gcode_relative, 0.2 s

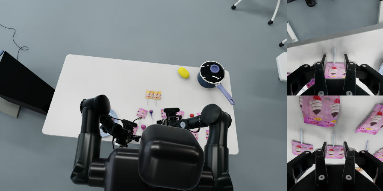R 340 -94 27, 37 5 -93, -12 99 0, 40. L 227 126 14, 22 -6 -97, 24 97 0, 41. Camera -9 32 1268, 38 2 -92, 9 -100 1

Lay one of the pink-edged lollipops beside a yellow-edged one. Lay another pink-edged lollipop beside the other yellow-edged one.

T1 G91 G1 X-1.1 Y-0.3 Z-6.2 A0.0 B0.1 C-0.1 S39.6
T2 G91 G1 X0.0 Y0.0 Z0.0 A0.0 B0.0 C0.0 S40.1
